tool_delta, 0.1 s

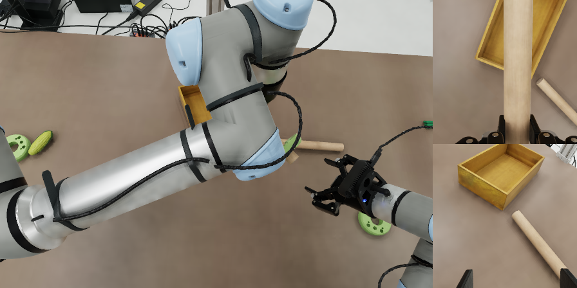R 288 686 210, -45 71 55, 60 -22 77, 88. L 99 556 307, 0 100 0, 74 0 67, 27. Camera 834, 4 92 39, 100 -4 0

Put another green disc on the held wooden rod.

R381525487506458506500 L500500500500500500482
